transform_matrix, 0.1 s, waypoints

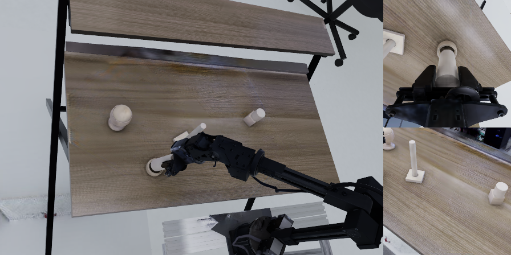R 200 196 97, 17 16 -97, -69 73 0, 29. Camera 15 501 779, 32 -45 -83, -19 -89 41
matrix: -0.706 -0.687 0.169 0.200 -0.669 0.726 0.158 0.196 -0.231 -0.002 -0.973 0.097; gripper: 0.029

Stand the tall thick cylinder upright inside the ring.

matrix: -0.706 -0.689 0.166 0.201 -0.671 0.725 0.155 0.197 -0.227 -0.002 -0.974 0.090; gripper: 0.000
